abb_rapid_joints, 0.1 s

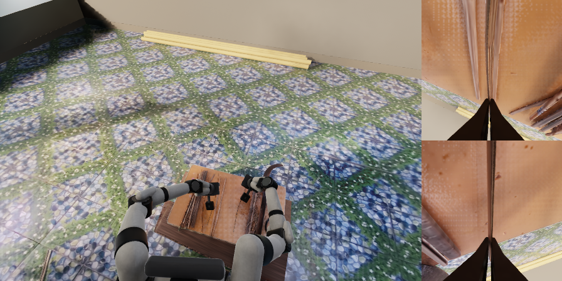R joints -25 30 -11 -75 -91 -52 -36, 582 -252 38, 44 15 -89, 35 88 32, 3. L joints -58 12 -80 -66 -64 -16 -26, 529 -65 53, 42 -35 -83, 10 93 -34, 1. Camera -129 -61 1165, 69 3 -73, 4 -100 1
T_ROB_R: MoveAbsJ [-25.1,30.0,-11.4,-74.9,-91.0,-52.3,-35.9], vmax, fine, tool0;
T_ROB_R: g_MoveTo 2.6;
T_ROB_L: MoveAbsJ [-58.5,12.3,-79.8,-66.1,-63.8,-16.0,-26.0], vmax, fine, tool0;
T_ROB_L: g_MoveTo 1.4;

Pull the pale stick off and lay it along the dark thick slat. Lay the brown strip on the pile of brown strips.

T_ROB_R: MoveAbsJ [-25.5,31.3,-12.2,-75.6,-91.7,-53.4,-37.0], vmax, fine, tool0;
T_ROB_R: g_MoveTo 0.0;
T_ROB_L: MoveAbsJ [-60.4,16.9,-81.2,-68.3,-64.2,-17.0,-24.4], vmax, fine, tool0;
T_ROB_L: g_MoveTo 0.0;
